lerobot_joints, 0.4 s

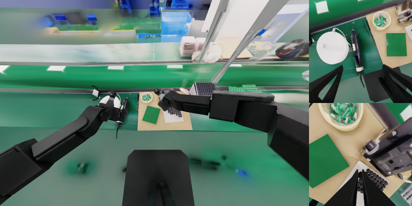R joints -46 18 91 -78 -52 -24 55, 539 -40 43, 27 10 -96, 69 -71 12, 9. L joints 6 -46 -42 113 41 30 -53, 454 239 126, 47 -13 -87, -27 -96 0, 99. Torso joints 20. Base. Camera 216 27 632, 50 0 -87, 0 -100 0
{"right_j1.pos": -46.1, "right_j2.pos": 18.5, "right_j3.pos": 90.9, "right_j4.pos": -77.8, "right_j5.pos": -52.4, "right_j6.pos": -24.4, "right_j7.pos": 54.5, "right_grip.pos": 9, "left_j1.pos": 5.8, "left_j2.pos": -46.1, "left_j3.pos": -42.3, "left_j4.pos": 113.0, "left_j5.pos": 40.6, "left_j6.pos": 30.0, "left_j7.pos": -53.5, "left_grip.pos": 99, "t1.pos": 20.0, "forward.pos": 0.0, "left.pos": 0.0, "turn_left.pos": 0.0}

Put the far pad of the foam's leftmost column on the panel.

{"right_j1.pos": -43.5, "right_j2.pos": 16.1, "right_j3.pos": 93.6, "right_j4.pos": -84.0, "right_j5.pos": -49.1, "right_j6.pos": -30.8, "right_j7.pos": 56.7, "right_grip.pos": 9, "left_j1.pos": 5.8, "left_j2.pos": -46.1, "left_j3.pos": -42.3, "left_j4.pos": 113.0, "left_j5.pos": 40.6, "left_j6.pos": 30.0, "left_j7.pos": -53.5, "left_grip.pos": 100, "t1.pos": 20.0, "forward.pos": 0.0, "left.pos": 0.0, "turn_left.pos": 0.0}
